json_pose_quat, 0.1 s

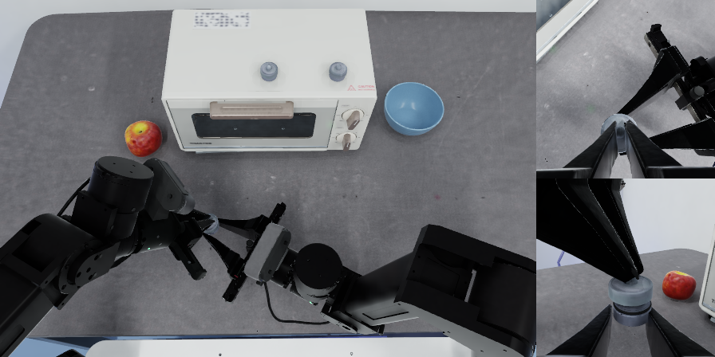R 232 107 135, 51 86 -1, 86 -51 1, 25. L 231 117 176, 37 -55 -75, -83 -56 1, 8. Camera 5 23 779, 44 0 -90, -2 -100 -1
{"right": {"position": [0.232, 0.107, 0.135], "rotation": [0.348, -0.616, -0.355, -0.611], "gripper": 0.025}, "left": {"position": [0.231, 0.117, 0.176], "rotation": [0.169, 0.827, -0.435, 0.314], "gripper": 0.008}}

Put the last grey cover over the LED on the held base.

{"right": {"gripper": 0.000}, "left": {"position": [0.232, 0.117, 0.175], "rotation": [0.163, 0.828, -0.434, 0.316], "gripper": 0.021}}
